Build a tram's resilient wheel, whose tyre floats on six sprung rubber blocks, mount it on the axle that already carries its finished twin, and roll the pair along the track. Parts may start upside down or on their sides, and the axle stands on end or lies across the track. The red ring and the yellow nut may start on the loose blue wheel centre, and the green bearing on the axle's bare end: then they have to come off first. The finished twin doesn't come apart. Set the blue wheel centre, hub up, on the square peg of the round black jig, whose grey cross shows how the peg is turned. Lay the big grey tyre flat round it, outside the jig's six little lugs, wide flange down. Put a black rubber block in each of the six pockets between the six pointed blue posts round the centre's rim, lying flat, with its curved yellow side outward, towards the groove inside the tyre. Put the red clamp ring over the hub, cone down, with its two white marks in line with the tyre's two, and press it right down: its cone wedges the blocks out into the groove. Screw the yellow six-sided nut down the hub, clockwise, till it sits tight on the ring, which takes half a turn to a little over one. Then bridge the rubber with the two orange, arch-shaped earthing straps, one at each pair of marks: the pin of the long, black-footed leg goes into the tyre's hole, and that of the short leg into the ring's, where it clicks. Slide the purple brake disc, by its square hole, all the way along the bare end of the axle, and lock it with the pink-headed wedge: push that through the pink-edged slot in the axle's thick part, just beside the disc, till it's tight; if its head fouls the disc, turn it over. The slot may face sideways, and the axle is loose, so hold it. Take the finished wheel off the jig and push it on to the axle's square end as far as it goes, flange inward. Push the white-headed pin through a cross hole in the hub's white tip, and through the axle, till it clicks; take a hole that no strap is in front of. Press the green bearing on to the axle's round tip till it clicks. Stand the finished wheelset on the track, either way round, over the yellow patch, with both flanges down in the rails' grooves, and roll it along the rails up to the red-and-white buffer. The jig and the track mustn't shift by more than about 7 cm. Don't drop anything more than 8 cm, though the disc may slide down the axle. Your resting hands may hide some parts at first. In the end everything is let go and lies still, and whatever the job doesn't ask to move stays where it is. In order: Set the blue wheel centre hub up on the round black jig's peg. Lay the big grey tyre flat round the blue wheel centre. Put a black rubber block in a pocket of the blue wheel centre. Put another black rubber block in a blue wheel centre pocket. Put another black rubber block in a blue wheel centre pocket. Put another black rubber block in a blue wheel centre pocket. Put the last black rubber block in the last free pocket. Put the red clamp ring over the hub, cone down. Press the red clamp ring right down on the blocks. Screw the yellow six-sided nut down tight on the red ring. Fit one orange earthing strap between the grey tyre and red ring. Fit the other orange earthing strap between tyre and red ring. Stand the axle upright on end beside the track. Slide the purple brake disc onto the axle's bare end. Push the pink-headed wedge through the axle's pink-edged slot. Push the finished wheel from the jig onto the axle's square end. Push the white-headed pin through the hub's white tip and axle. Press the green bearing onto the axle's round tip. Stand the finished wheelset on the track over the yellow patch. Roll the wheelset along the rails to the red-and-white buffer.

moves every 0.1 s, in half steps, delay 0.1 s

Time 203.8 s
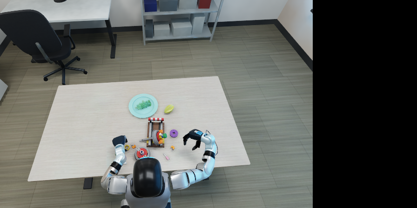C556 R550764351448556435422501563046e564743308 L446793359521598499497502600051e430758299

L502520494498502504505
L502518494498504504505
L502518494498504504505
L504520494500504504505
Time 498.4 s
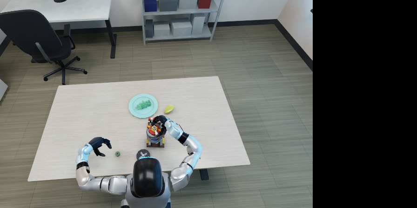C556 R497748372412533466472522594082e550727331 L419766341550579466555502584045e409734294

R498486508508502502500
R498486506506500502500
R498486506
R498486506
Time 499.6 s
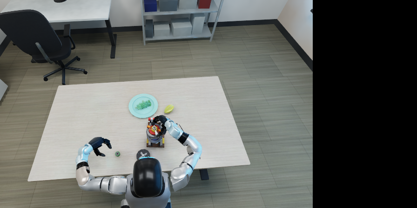C556 R497748372412533467472521594082e550727331 L419766341550579466555502584045e409734294

R498496506506500500493
R496496506506500500495
R496496506
R496496506
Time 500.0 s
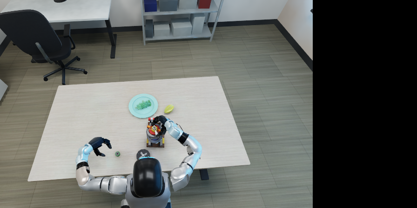C556 R497749372412533466472521594076e550727331 L419766341550579466555502584045e409734294

R498494506
R498492506
R498492506
R498492506
R498492506
R498492506
R498492506
R498492504
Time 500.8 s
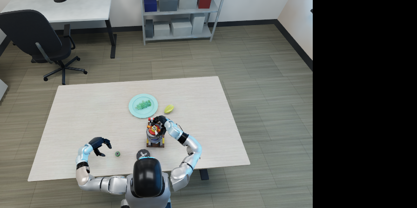C556 R497749372412534466472521594076e550727331 L419766341550579466555502584045e409734294

R498492504
R498494502
R498494502
R498494502
R498494502
R498494502
R498494502
R500494502
R500496502
R500496500
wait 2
R502500498498502500500
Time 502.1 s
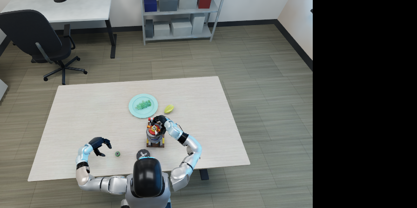C556 R496748373412534467472519594076e550727331 L419766341550579466555502584045e409734294

R504504498496500500500
R504508498494500500500
R504510498492500500500
R504510498494502498500
R502508498
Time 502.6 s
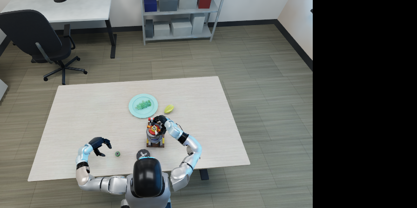C556 R497749373412533467473521594076e550727331 L419766341550579466555502584045e409734294

R500506498
R500506498
R500506498
R500506498
R502506498
R500506498
R500506498
R502506498
R502506496
R502506496
R502506496
R502506496
R502508494
R502510494
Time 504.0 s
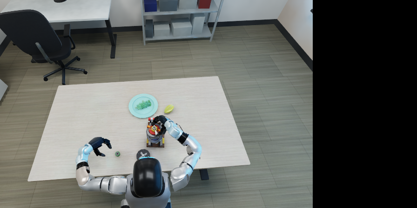C556 R497749373412534467473521594076e550727331 L419766341550579466555502584046e409734294

R502512494
R502510494
R502510494
R502510494
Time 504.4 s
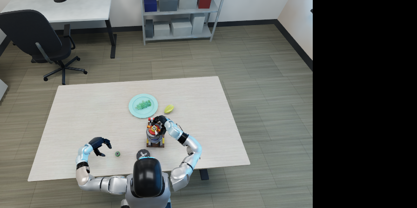C556 R497749373412534467473520594076e550727331 L419766341550579466555502584046e409734294

R502510494
R502510494
R502510494
R502510494
R502510494
R502510494
R502508496
R502508496
R502508496
R502508496
R502508498496500500493
R502508500496500500493
R500508502496500498488
R500506504496500498491
R498506502496500498487
